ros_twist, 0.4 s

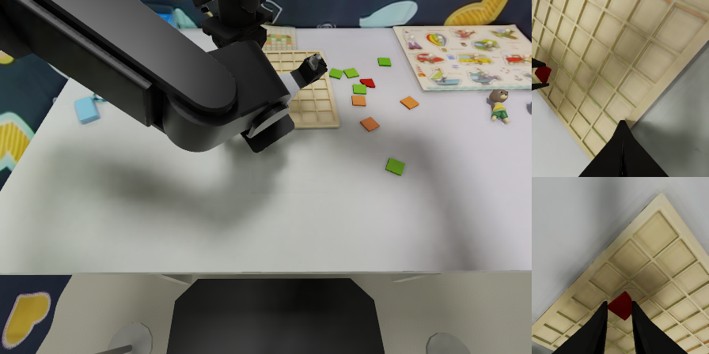R 620 69 28, 0 1 -100, 72 -69 0, 23. L 494 39 19, 53 0 -85, -71 -55 -44, 0. Base. Camera 217 25 320, 49 0 -87, 0 -100 0

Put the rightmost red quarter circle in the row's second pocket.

right_twist: {linear: {x: 0.010, y: -0.003, z: -0.014}, angular: {x: -0.01, y: 0.01, z: 0.00}}
right_gripper: {position: 0.019}
left_twist: {linear: {x: 0.001, y: 0.000, z: 0.000}, angular: {x: 0.00, y: 0.00, z: 0.00}}
left_gripper: {position: 0.000}
cmd_vel: {linear: {x: 0.000, y: 0.000}, angular: {z: 0.000}}
